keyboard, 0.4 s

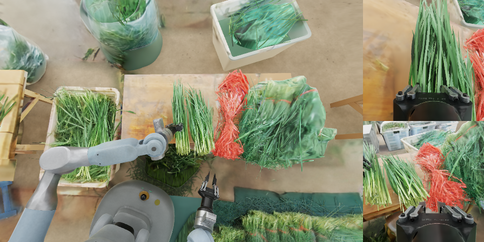R 150 836 -133, 28 61 74, 93 0 -36, 26. L -3 919 138, 36 82 44, 91 -42 4, 27. Camera 1495, 0 99 16, 100 0 0

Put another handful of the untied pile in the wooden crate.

R> x1 L> a33 r21 s1 x7
